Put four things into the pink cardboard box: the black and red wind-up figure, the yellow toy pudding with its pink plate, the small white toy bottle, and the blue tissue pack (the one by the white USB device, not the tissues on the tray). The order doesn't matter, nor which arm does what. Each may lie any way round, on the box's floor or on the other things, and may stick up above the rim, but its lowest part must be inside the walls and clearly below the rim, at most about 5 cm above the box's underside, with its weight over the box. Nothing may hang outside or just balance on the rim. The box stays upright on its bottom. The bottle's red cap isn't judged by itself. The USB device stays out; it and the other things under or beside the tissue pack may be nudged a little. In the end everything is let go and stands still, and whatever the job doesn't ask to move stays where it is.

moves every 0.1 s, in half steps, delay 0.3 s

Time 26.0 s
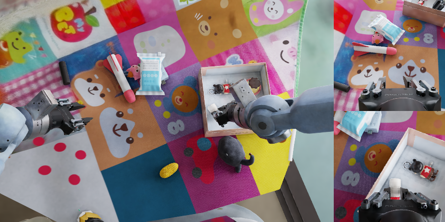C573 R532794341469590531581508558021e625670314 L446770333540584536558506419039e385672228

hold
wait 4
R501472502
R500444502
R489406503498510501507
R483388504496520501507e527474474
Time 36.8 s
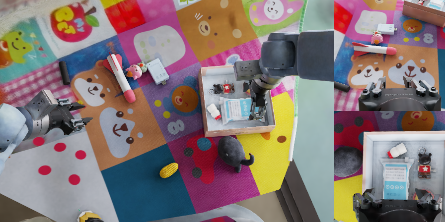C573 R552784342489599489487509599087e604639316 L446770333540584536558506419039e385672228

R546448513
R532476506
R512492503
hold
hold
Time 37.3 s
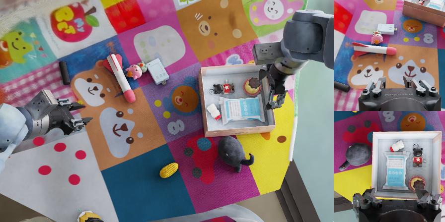C573 R560765344489599489487509599087e611628305 L446770333540584536558506419039e385672228

hold
hold
hold
hold
hold
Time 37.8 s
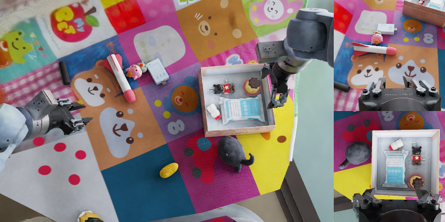C573 R561765345489599490488509599087e612627304 L446770333540584536558506419039e385672228

hold
hold
hold
hold
hold
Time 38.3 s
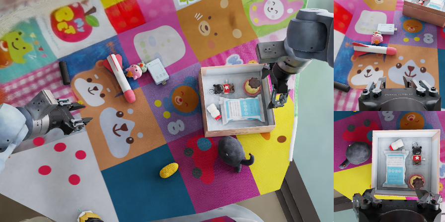C573 R561765344489599490487509599087e612627304 L446770333540584536558506419039e385672228

hold
hold
hold
hold
hold
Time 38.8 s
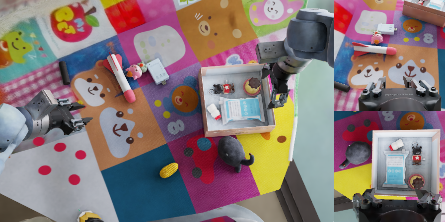C573 R561765344489599490487509599087e612627304 L446770333540584536558506419039e385672228

done
